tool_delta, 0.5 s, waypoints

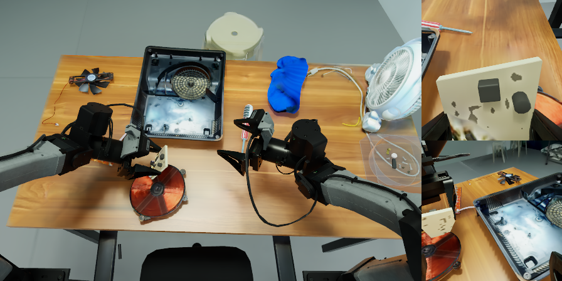R 73 646 330, -89 22 40, 43 11 90, 98. L -114 714 295, 89 46 -2, -1 -3 -100, 62. Camera 818, 3 89 45, 100 -4 0

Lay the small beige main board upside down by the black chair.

R495418508527518488500 L554519530493539505460
